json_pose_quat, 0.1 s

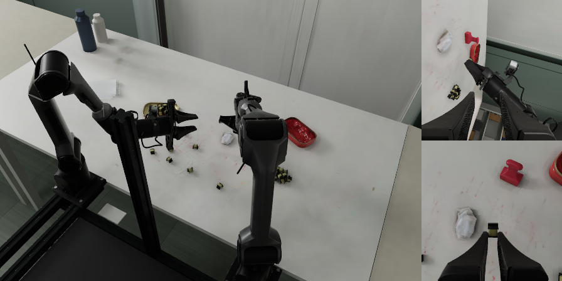R 397 -73 73, 40 16 -90, 22 -97 -8, 12. L 275 52 162, 76 -62 -19, 27 5 96, 33. Camera -400 -388 925, 60 33 -72, 49 -87 0
{"right": {"position": [0.397, -0.073, 0.073], "rotation": [0.061, -0.970, -0.098, -0.214], "gripper": 0.012}, "left": {"position": [0.275, 0.052, 0.162], "rotation": [0.602, 0.656, 0.402, 0.212], "gripper": 0.033}}

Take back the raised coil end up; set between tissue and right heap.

{"right": {"position": [0.402, -0.082, 0.038], "rotation": [0.013, -0.998, -0.008, -0.061], "gripper": 0.006}, "left": {"gripper": 0.034}}
